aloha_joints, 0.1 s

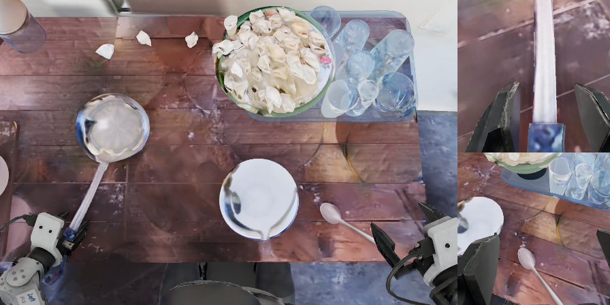R joints 38 -61 -98 -35 71 80 52, 165 -277 244, 74 33 -58, 38 -92 -3, 80. L joints 34 42 41 -15 -22 25 -51, 166 320 18, 68 -27 -68, -37 -93 0, 45. Camera 150 -7 865, 19 0 -98, 0 -100 0
[0.597, 0.739, 0.713, -0.256, -0.388, 0.437, -0.897, 0.56, 0.666, -1.072, -1.708, -0.603, 1.245, 1.394, 0.914, 1.00]

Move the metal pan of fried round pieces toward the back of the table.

[0.583, 0.729, 0.679, -0.221, -0.365, 0.399, -0.893, 0.55, 0.666, -1.072, -1.708, -0.603, 1.245, 1.394, 0.914, 1.00]
